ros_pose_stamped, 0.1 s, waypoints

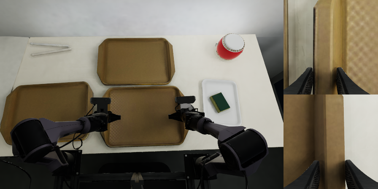R 243 -241 51, 41 -9 -91, 6 -99 13, 31. L 216 162 52, 37 15 -92, 8 -99 -13, 30. Camera -12 -13 942, 36 -1 -93, 3 -100 2
right_pose: {position: {x: 0.2431, y: -0.2407, z: 0.0507}, orientation: {x: 0.976, y: 0.045, z: 0.205, w: 0.058}}
right_gripper: {position: 0.0308}
left_pose: {position: {x: 0.2160, y: 0.1623, z: 0.0518}, orientation: {x: -0.978, y: -0.026, z: -0.193, w: 0.069}}
left_gripper: {position: 0.0302}

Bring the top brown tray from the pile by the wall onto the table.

right_pose: {position: {x: 0.2372, y: -0.2429, z: 0.0307}, orientation: {x: 0.979, y: 0.046, z: 0.189, w: 0.059}}
right_gripper: {position: 0.0616}
left_pose: {position: {x: 0.2119, y: 0.1661, z: 0.0338}, orientation: {x: -0.981, y: -0.017, z: -0.180, w: 0.075}}
left_gripper: {position: 0.0622}
